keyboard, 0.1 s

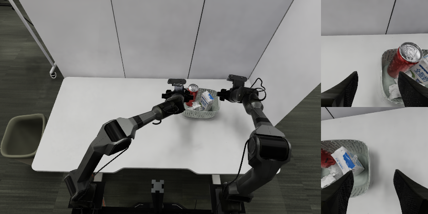R 338 777 574, 1 82 58, 99 7 -11, 59. L 93 777 587, 13 67 73, 99 -7 -11, 59. Camera 959, 1 84 55, 100 -1 0

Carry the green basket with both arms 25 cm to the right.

-
